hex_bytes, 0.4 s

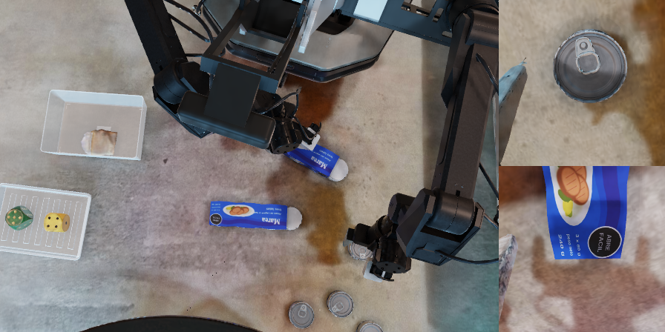R 82 1057 268, 17 98 -9, -51 1 -86, 97. L 294 1065 -29, -10 94 -33, -95 0 30, 97. Camera 1144, 0 99 17, 100 0 0

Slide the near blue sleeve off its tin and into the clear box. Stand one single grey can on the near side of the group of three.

8267DF83B7FB7FC7F40BE8107FA8338008008000B6
